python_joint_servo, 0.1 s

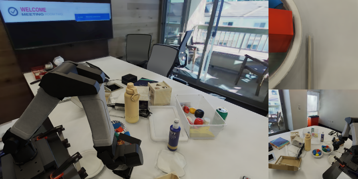R joints -43 133 50 11 -32 -60, 286 -190 17, 55 21 -81, 38 -93 1, 27. Camera 55 -509 633, 58 67 -46, 75 -66 -1
arm.servo_j([-0.753, 2.326, 0.867, 0.193, -0.559, -1.054])
arm.gripper.move(0.027)

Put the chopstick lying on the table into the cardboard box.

arm.servo_j([-0.755, 2.345, 0.885, 0.200, -0.564, -1.063])
